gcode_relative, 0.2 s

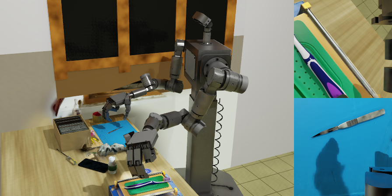R 506 -88 85, -2 20 -98, -99 16 5, 67, tips -59 -54 144, -78 -131 143, -54 -150 141, -6 -90 63. L 439 695 198, 0 11 -99, -7 99 11, 36, tips -57 86 125, -61 126 120, -38 153 127, -11 105 33. Camera 530 1773 889, -10 -93 -34, -99 11 0

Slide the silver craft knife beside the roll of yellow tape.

T1 G91 G1 X-11.5 Y1.1 Z-3.5 A0.6 B0.4 C1.7 S69.6
T2 G91 G1 X0.0 Y0.0 Z0.0 A0.0 B0.0 C0.0 S37.3
